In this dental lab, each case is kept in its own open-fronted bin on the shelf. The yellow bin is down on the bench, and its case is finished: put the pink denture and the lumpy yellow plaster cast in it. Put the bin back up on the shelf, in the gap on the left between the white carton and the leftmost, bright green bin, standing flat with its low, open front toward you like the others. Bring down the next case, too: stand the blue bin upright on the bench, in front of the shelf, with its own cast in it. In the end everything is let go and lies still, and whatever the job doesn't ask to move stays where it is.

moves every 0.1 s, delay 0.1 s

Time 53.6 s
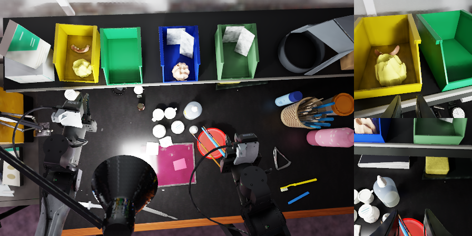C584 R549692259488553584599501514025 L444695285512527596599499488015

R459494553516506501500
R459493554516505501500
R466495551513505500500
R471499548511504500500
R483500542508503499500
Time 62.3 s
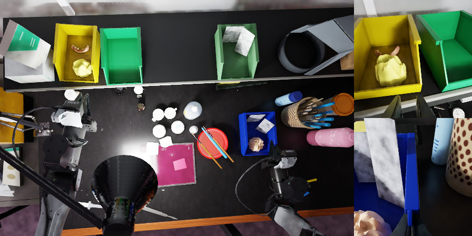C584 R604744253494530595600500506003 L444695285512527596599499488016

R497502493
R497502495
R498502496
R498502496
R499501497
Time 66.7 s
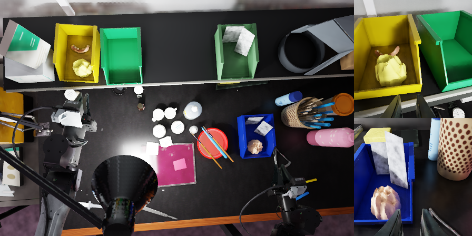C584 R604732232492530595600501508020 L444695285512527596599499488016

done
